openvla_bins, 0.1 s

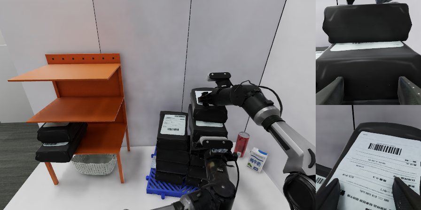R 208 -27 663, -16 1 99, 98 -10 16, 55. L 191 126 582, 18 -43 88, 98 10 -16, 58. Camera 683, -1 -89 -45

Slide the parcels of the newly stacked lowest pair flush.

128 128 127 128 128 128 140 128 128 128 128 128 128 148
